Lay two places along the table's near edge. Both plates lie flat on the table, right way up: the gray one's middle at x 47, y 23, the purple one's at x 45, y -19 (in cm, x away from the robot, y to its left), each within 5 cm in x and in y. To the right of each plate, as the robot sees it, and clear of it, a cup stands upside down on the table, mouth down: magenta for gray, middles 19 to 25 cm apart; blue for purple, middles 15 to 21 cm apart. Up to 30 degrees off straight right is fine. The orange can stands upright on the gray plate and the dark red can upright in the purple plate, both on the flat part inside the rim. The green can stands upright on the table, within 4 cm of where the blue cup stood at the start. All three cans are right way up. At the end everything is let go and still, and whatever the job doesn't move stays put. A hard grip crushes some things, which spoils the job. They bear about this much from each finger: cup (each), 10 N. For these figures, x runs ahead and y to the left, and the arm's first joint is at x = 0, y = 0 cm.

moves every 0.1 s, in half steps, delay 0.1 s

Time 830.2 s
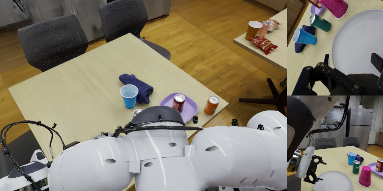C550 R450697339558555560511567427087e510593288

R530500585490480470500
R531502589489480468500
R530502592491478467500
R528504586492480469500
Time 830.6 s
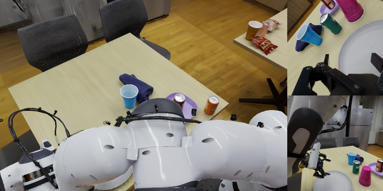C550 R455696352562550561527559424087e509593292

R528506589492480469500
R528508591489478468500
R525508588490478470500
R525510591489478468500
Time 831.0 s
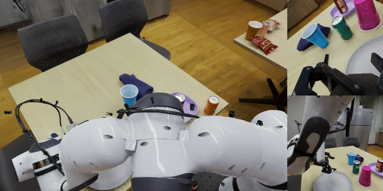C550 R461695365565543563542549424087e509594297

R524512594489478468500
R521514589489478471500
R520516592489476471500
R520516595487476469500
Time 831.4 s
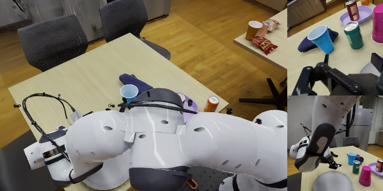C550 R465695377566536565554537424087e509595301

R519514590489476471500
R520518592487476469500
R520522592487476469500
R518526586487478472500
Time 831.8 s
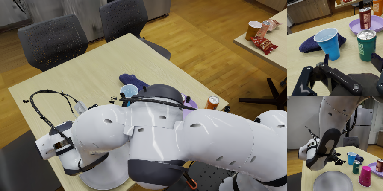C550 R470695390566530569565522428087e508597305

R514534577488478474500e499524536
R509538563489480478500
R505540551491482482500
R501540539491484484500
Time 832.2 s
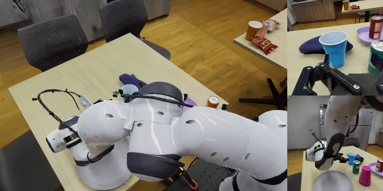C550 R474697400565524572572510431087e508600309

R495538531492486489500
R491534524492488493500
R488532521494488495500
R487532522494488495500
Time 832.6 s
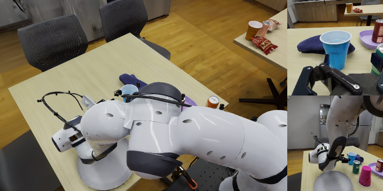C550 R476699403565522573574504433087e508602311

R487534522494488495500
R488536524494488495500
R487534522495490496500
R484530519496490498500
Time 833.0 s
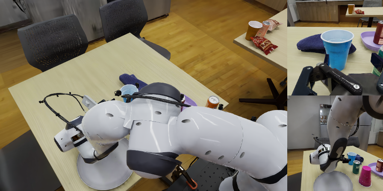C550 R476700405564521574575501434087e508603311

R483526515497492500500
R482524513498492501500
R481524511498492501500
R484522512498492501500
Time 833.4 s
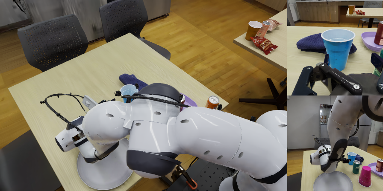C550 R476701406563521574576500435087e508604312

R487520509498494501500
R492516506
R494510502
R497504500
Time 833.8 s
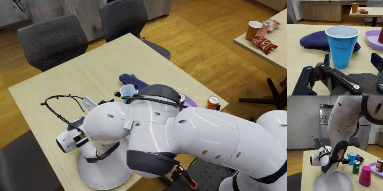C550 R475704407561522576578500437087e508606312

hold
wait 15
R502498506
R499500513498500501500
R508506531
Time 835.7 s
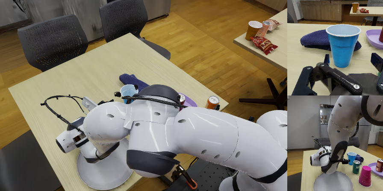C550 R474704407561522576578500437087e508606314

R516510548498500504500
R528516561
R535518564
R533516555
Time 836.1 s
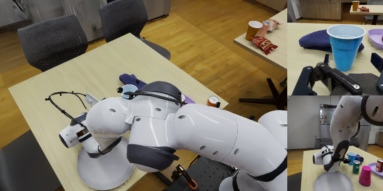C550 R478706414562524575577500436087e509606317

R528514544
R520510535
R516508528
R513508525
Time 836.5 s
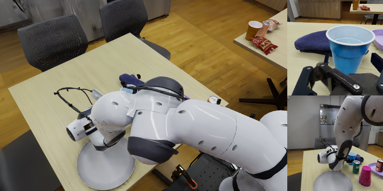C550 R482708420562525574577500436087e510606320

R512508523
R508506521
R508506521
R507506522
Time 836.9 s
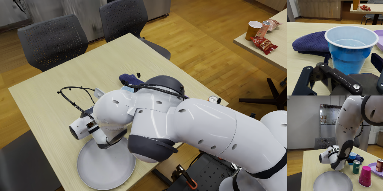C550 R484708422562525574577500436087e510606321

R508506524
R505506521
R503506518
R499504513
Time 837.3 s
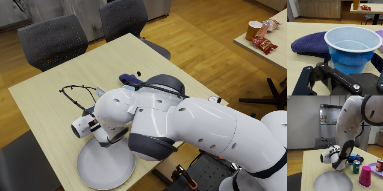C550 R486709423562525574577500436087e510606322

R498504511
R499504508
R498502504
R496500501
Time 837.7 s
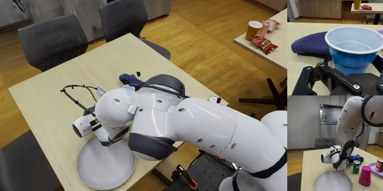C550 R486709425561525575577501437087e510606322

R494498499
R494498499
hold
hold
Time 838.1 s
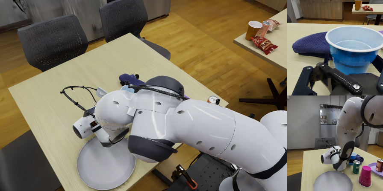C550 R485709424561524576578501437087e510607321

hold
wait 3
R500502500498500501485
R500502500498500501485
R500502500498500501488
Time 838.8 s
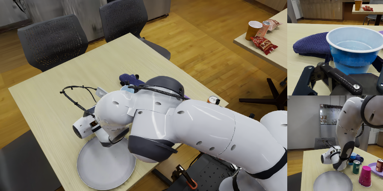C550 R485709425561524576578501437075e510607321

hold
hold
hold
hold
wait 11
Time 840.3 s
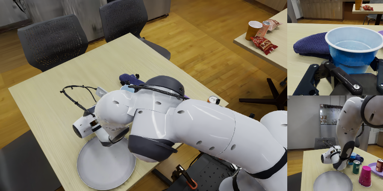C550 R485709425561524576578501437073e510607321

hold
R502502496499500498508
R503500498499500498508
R503500498499502498506
R504494499
R504492499
